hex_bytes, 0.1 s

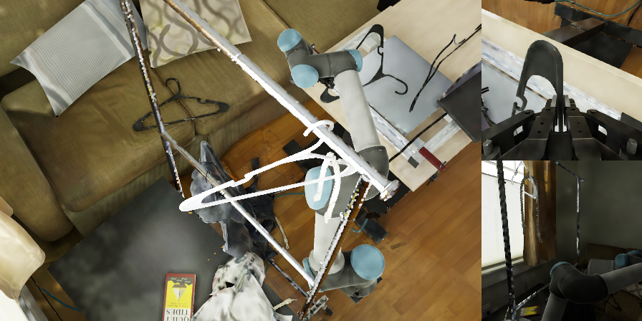R 316 1589 1092, 57 82 -2, -71 50 50, 7. Camera 1963, 0 90 44, 100 0 0

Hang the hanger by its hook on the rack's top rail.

7FB7FF7EA7FB7D67EFFFF
